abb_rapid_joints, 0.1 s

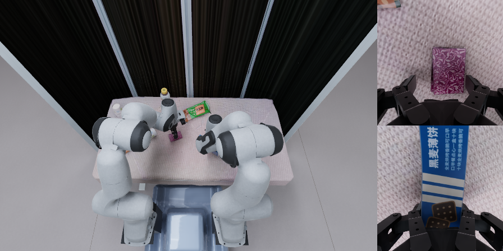R joints -1 12 11 -151 -7 162 95, 411 -165 32, -1 0 -100, -84 54 1, 46. L joints -6 25 -11 -128 7 151 1, 513 82 35, -2 -1 -100, -93 -36 3, 77. Camera -160 -48 1256, 51 2 -86, 1 -100 -2
T_ROB_R: MoveAbsJ [-0.7,11.7,11.0,-151.5,-7.4,162.3,94.8], vmax, fine, tool0;
T_ROB_R: g_MoveTo 46.5;
T_ROB_L: MoveAbsJ [-6.3,24.7,-10.8,-127.8,7.4,150.7,1.1], vmax, fine, tool0;
T_ROB_L: g_MoveTo 77.0;

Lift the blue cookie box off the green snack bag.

T_ROB_R: MoveAbsJ [-1.0,13.9,10.7,-150.1,-7.8,163.2,93.8], vmax, fine, tool0;
T_ROB_R: g_MoveTo 6.4;
T_ROB_L: MoveAbsJ [-8.0,25.9,-9.5,-127.3,8.8,152.6,-1.6], vmax, fine, tool0;
